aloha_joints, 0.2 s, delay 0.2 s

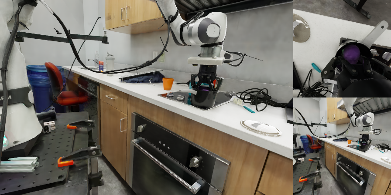R joints -8 42 13 -87 -11 128 -19, 710 37 44, 0 0 -100, -48 88 0, 60. Camera 209 -476 201, 37 89 -26, 93 -36 6
[-0.133, 0.734, 0.230, -1.511, -0.197, 2.227, -0.336, 0.68]

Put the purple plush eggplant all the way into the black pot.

[-0.133, 0.734, 0.230, -1.511, -0.197, 2.223, -0.336, 0.29]
